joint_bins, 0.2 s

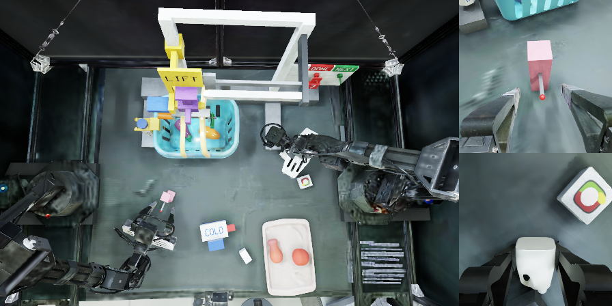R joints -27 3 48 0 42 6, 106 -244 17, -3 -5 -100, -85 52 0, 38. L joints -43 24 37 56 74 -151, -51 172 46, 81 -32 -50, -36 -93 0, 49. Camera 1 -1 899, 14 -3 -99, 0 -100 3

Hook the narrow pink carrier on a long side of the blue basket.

128 128 128 128 128 128 0 132 130 130 132 124 126 212
